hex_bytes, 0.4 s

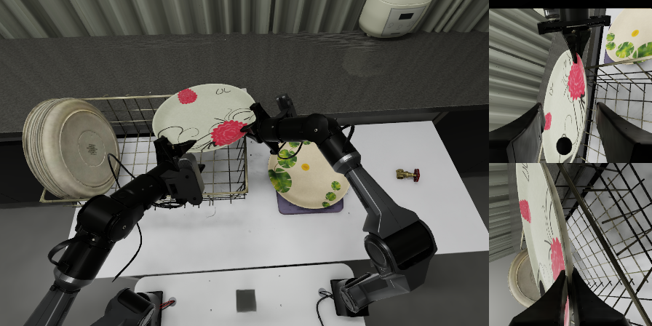R 2 570 404, -71 58 40, 41 80 -44, 3. L -112 491 277, 46 44 77, 19 80 -57, 55. Camera 865, 0 88 47, 100 0 0

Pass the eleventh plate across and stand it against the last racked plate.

7FE8128357DD7E6807FF58108128067FE80981670E
